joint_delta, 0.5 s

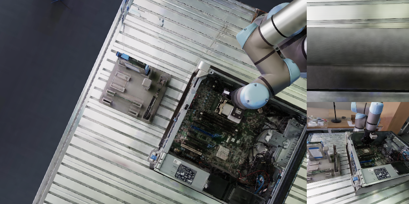R joints 58 -106 149 -133 -90 150, 294 -25 56, 0 0 -100, 2 100 0, 0. Camera 481 -278 1494, -4 -2 -100, -40 92 0

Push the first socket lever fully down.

R504513506480500504500
